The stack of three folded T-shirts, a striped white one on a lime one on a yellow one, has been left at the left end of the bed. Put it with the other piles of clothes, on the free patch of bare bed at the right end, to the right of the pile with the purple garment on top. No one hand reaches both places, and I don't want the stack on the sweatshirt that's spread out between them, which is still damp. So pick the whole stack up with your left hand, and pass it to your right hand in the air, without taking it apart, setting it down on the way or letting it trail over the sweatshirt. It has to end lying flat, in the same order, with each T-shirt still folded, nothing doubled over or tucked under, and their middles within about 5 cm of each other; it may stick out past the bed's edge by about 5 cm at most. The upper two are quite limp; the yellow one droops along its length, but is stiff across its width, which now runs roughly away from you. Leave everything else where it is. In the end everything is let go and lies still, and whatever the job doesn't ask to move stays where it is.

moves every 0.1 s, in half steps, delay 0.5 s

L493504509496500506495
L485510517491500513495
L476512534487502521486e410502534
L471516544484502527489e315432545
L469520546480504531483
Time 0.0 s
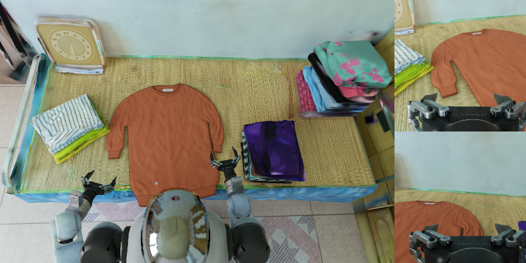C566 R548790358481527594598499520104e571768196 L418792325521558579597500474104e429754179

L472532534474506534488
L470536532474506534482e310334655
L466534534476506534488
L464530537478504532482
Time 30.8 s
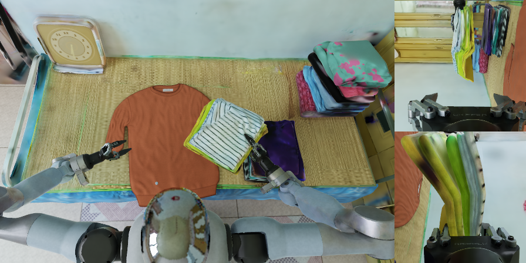C566 R569761359443500582500400500048e638684254 L447770351591497542504600501102e363699267

R561496488500518500490
R573496485500520498490
R545496491500512498490
R547498491500512500490
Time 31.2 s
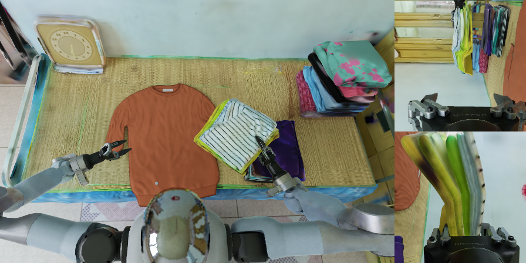C566 R582760357454501589499400501048e636677256 L447770351591497542504600500102e363699267

R563494490502518500490
R575496487500522498490
R547496491500514498490
R548492493502512498490e499496480
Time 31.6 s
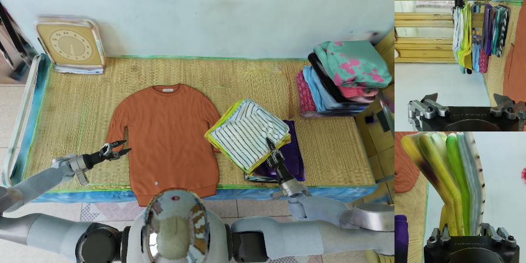C566 R593760355464501593500400501048e635674256 L447770351591497542504600500102e363699267

R562490492502516500490e500496476
R578492491502522498490
R550492493502514498490
R550492493502512498490
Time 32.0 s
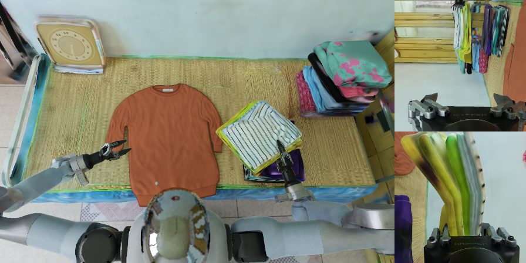C566 R605760352476502597500400502048e634671256 L447770351591497542503600500102e363699267

R565490489502518500490
R579490489502520498490e498494476
R548490493502512498490e500500472
R552490494502514498490
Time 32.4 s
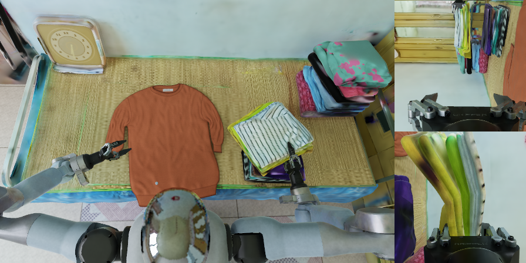C566 R617759350489502599500400502048e634670253 L447770351591497542503600500102e363699267

R566492493502516498490
R578492491502518498490
R554490494502512498490
R552492496502510498490e500502478
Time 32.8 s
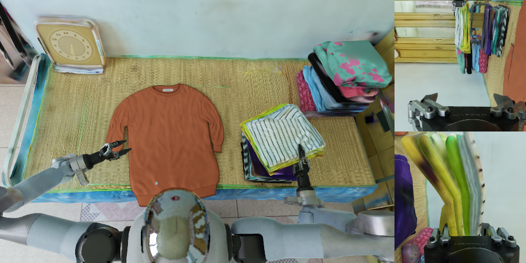C566 R629759348501501600500400501048e634669251 L447770351591497542503600500102e363699267

R566494495502514498490e500504474
R582494494502516498490
R552494498500508498490
R552498500500508498490
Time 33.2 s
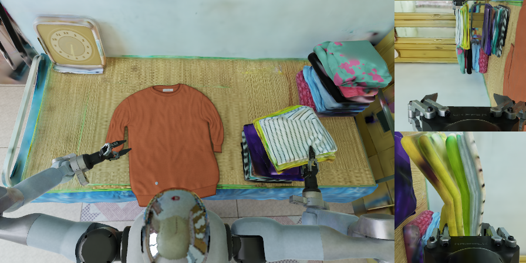C566 R641759346512501599500400501048e634670249 L447770351591497542503600500102e363699267

R566500501500510498490
R580500500500510498490
R554496500502506498490e503512486
R556498502502506498490e505514486
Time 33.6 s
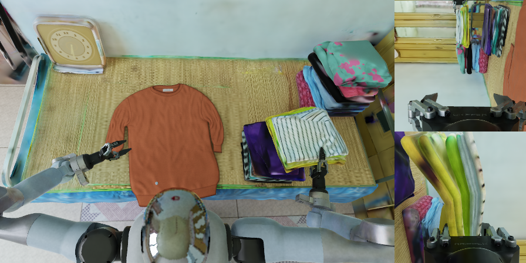C566 R652759345520501598501400501048e634670247 L447770351591497542503600500102e363699267

R568502503502508498490
R584500502500510496490
R556498502500506498490
R554496502502504498490
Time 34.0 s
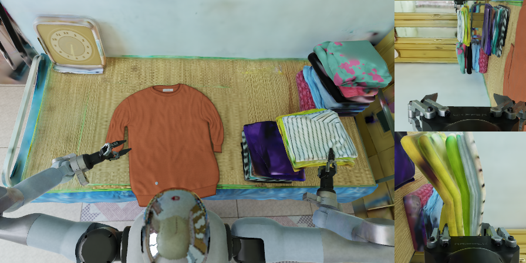C566 R665760345527502596501400502048e635672246 L447770351591497542503600500102e363699267

R567500505502506498490
R584500502500508496490
R558492504500506498490
R558494504502506498490
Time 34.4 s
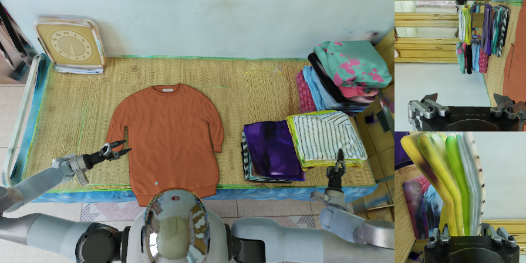C566 R676762345531503595501400503048e636675245 L447770351591497542503600500102e363699267

R569500505502506498490
R582502502500508496490
R558492502502506496490
R554502504502506496490
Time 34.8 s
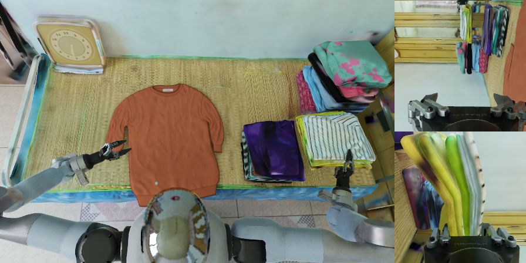C566 R687765345535504594502400504048e637679246 L447770351591497542503600500102e363699267

R561520508502506498490
R573526505500508498490
R552506502
R536518504
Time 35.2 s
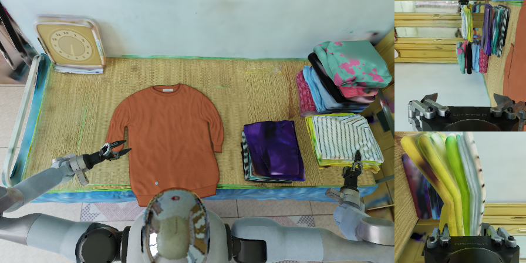C566 R699767345539505592502400504048e638684248 L447770351591497542503600500102e363699267

R530542506
R530560504502502498490
R530528498
R522526500
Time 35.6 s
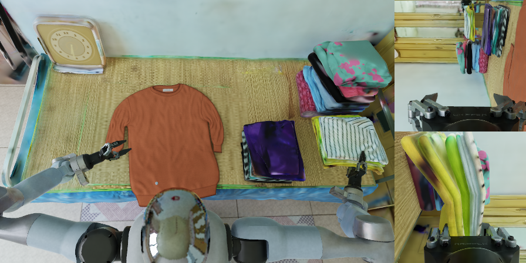C566 R709773346542505590503400505048e639692250 L447770351591497542503600500102e363699267

R518542503
R510566503
R514536499
R518528497500502496490
